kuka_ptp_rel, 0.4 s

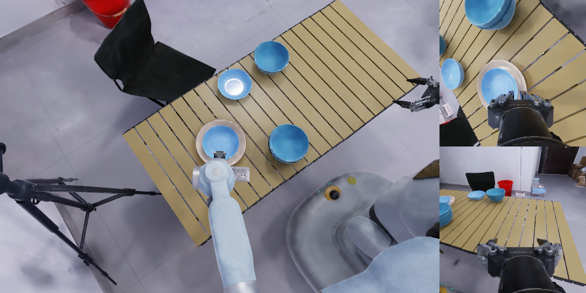R joints -110 78 71 136 17 -33 -39, 299 -324 114, 78 22 -59, 26 -97 -2, 104. L joints 9 -17 35 -97 17 -15 51, 486 324 41, 31 -27 -91, -70 59 -41, 17. Camera 278 474 1035, 24 -17 -96, -59 -81 0

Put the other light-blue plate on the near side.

L: PTP_REL {A1 0.15, A2 -0.28, A3 0.11, A4 0.30, A5 0.29, A6 -0.14, A7 -0.40}
L: GRIP(0.0)
